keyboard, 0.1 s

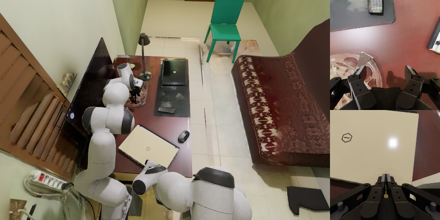R -75 1133 305, 16 86 48, 92 5 -38, 2. L -225 1060 825, 15 99 -3, -21 0 -98, 70. Camera 1211, -1 83 56, 100 1 0

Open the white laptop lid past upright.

R> a3 f5 s8 i1 x1 L> x1
